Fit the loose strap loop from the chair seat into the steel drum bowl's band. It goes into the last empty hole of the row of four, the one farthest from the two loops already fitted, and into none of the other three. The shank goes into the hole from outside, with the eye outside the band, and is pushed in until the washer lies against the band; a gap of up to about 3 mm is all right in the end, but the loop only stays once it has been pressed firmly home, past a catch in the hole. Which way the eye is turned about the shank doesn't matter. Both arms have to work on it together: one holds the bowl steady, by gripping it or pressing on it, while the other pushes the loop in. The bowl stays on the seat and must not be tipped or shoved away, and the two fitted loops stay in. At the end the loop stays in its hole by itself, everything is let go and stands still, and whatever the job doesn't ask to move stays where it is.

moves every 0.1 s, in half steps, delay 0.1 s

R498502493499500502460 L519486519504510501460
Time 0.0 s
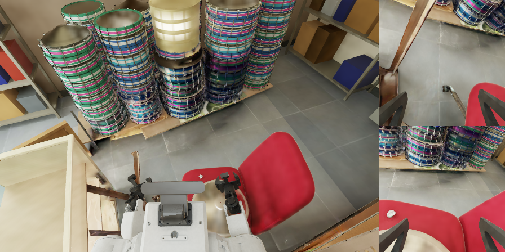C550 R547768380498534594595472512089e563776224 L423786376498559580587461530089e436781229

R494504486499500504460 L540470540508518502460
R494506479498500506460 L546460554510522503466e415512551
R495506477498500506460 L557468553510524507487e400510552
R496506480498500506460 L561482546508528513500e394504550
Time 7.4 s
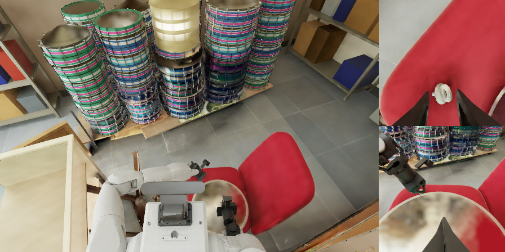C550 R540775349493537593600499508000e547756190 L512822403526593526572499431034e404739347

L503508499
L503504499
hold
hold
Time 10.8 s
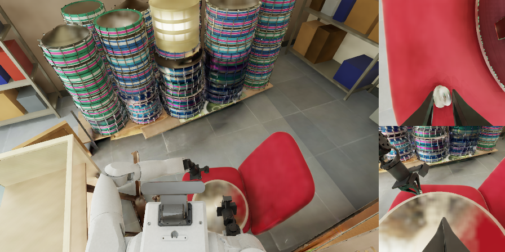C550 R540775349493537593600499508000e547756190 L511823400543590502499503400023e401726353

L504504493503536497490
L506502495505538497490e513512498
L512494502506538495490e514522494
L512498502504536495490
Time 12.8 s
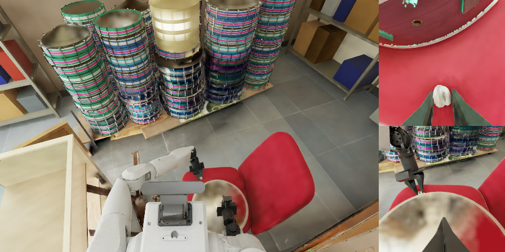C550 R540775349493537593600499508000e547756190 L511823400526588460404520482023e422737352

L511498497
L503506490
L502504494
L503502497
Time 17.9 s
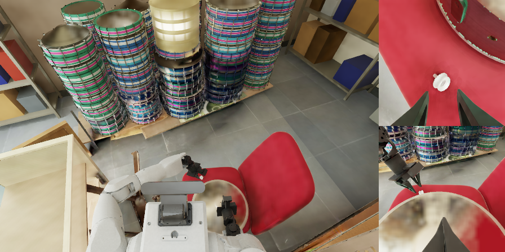C550 R540775349493537593600499508000e547756190 L509818400544589493459513410035e401747339

L495506488496462501500
L495506488497462503500
L498504487497462503500
L501500490496462501500
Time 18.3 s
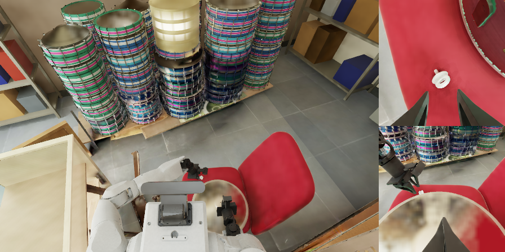C550 R540775349493537593600499508000e547756190 L509818400543590504485512402035e400753333

L500502494496478499500
L501504492
hold
hold
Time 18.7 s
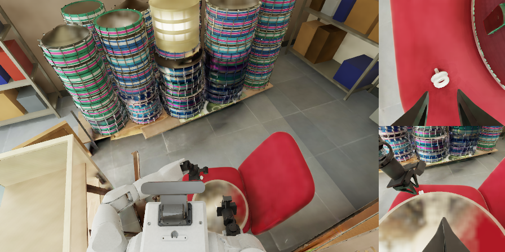C550 R540775349493537593600499508000e547756190 L509818399542590509499510401035e400756329

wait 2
Le490478520
Le482454538
L495494509e478440550
L491488520e480434550
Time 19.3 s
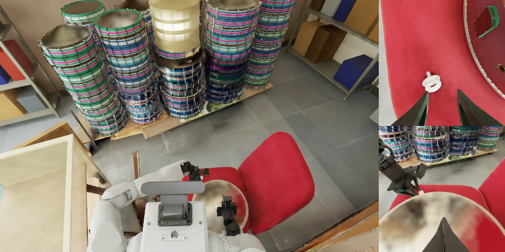C550 R540775349493537593600499508000e547756190 L510820396542590507498508400035e398752333

L493490515e483430553
L494496505e485424554
L492510493
L492508498
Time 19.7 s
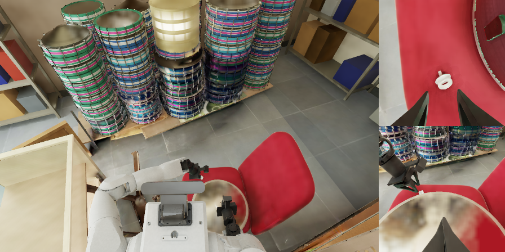C550 R540775349493537593600499508000e547756190 L510817400543590509498511401035e396742341

L494512494
L495506496
L496504501
hold
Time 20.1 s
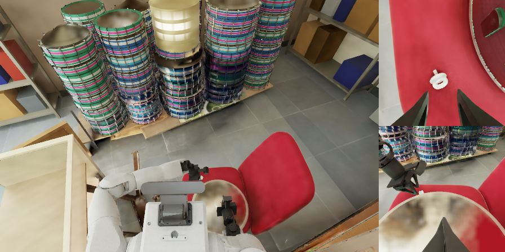C550 R540775349493537593600499508000e547756190 L509818398542590508498510400035e395740342

hold
hold
hold
L499504496
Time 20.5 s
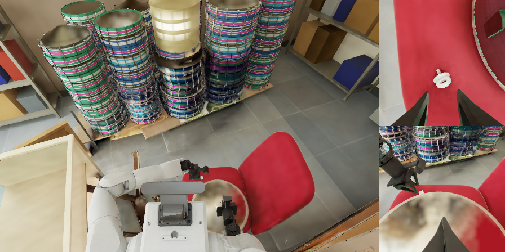C550 R540775349493537593600499508000e547756190 L509817399543590509499510401035e395739343

hold
hold
hold
L501502498500484500500
L503506499499468502500
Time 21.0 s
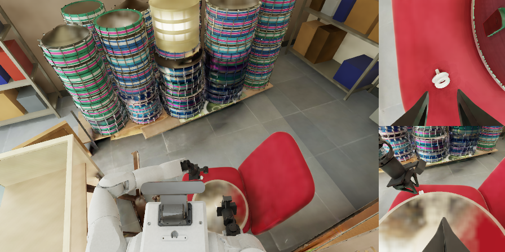C550 R540775349493537593600499508000e547756190 L509818400542590510501511401035e395740342

L502514486496464501500
L505520478496464501500
L505520478496464501500
L507520479496464501500e513536473
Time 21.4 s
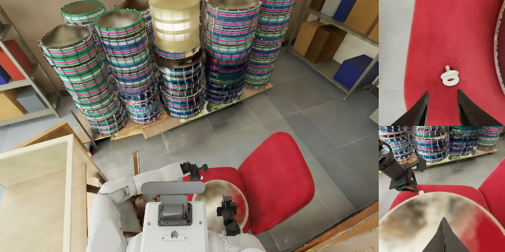C550 R540775349493537593600499508000e547756190 L507819401537591521527512404035e396747337

L512520481496476499500e513512493
L513512492498488499500
L508508507500492500500
L508508507500490500500e512498508
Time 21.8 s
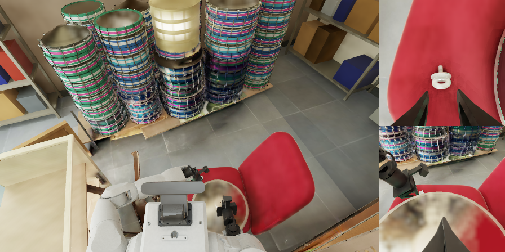C550 R540775349493537593600499508000e547756190 L509822399533591525542510410035e398752333

L507510498e505486516
L507502498
L505492506
L503492505
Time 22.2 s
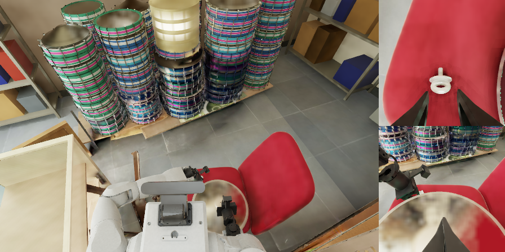C550 R540775349493537593600499508000e547756190 L509825398532591526545510411035e399751335

L503494503
hold
hold
hold
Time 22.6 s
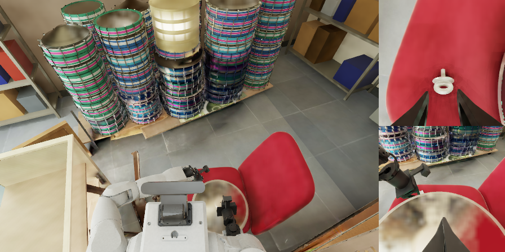C550 R540775349493537593600499508000e547756190 L509824399532591526545510411035e399751335

L507500504
L510500507
L514500509e511476526
L513498506e507468532
L505492510
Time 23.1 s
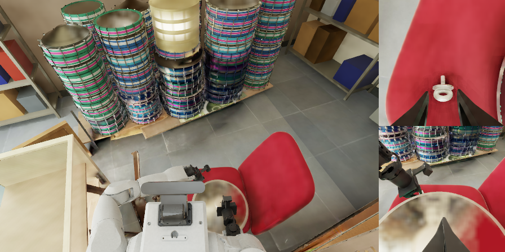C550 R540775349493537593600499508000e547756190 L511824399532591525545509411035e400749337

L500492513
hold
hold
L499504496
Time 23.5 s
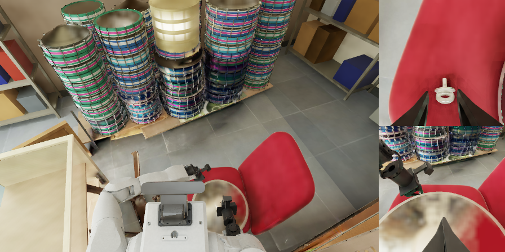C550 R540775349493537593600499508000e547756190 L512823401532591526545510411035e401746340

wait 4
L496502499
L492508498
L493508496e494482513
L495504496e496482513
L495498503
L498490512
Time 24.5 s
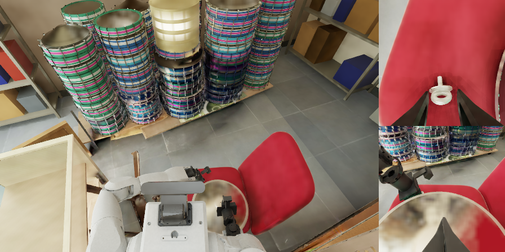C550 R540775349493537593600499508000e547756190 L511826398532591525545509411035e400745340

L498496506
L497498503
L497498503
L497498503
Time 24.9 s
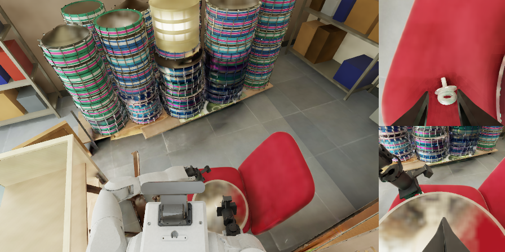C550 R540775349493537593600499508000e547756190 L512825399532591526545509411035e400745341

hold
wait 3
L501498498
L501496496
L501496496
